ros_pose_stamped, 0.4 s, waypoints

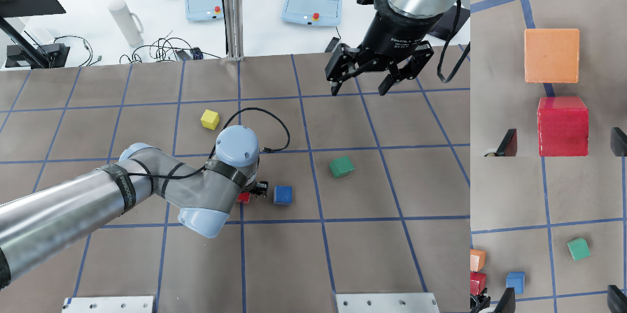R 517 -245 341, 0 -2 -100, -6 -100 2, 87. L 397 -3 55, 0 0 -100, -25 -97 0, 88. Camera 223 -13 694, 41 4 -91, -2 -100 -5
right_pose: {position: {x: 0.5170, y: -0.2446, z: 0.3407}, orientation: {x: 0.999, y: -0.031, z: -0.001, w: 0.009}}
right_gripper: {position: 0.0875}
left_pose: {position: {x: 0.3970, y: -0.0030, z: 0.0547}, orientation: {x: -0.992, y: 0.125, z: 0.002, w: 0.001}}
left_gripper: {position: 0.0876}

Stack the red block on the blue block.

left_pose: {position: {x: 0.4353, y: 0.1121, z: 0.1480}, orientation: {x: -0.998, y: 0.068, z: 0.001, w: 0.000}}
left_gripper: {position: 0.0874}
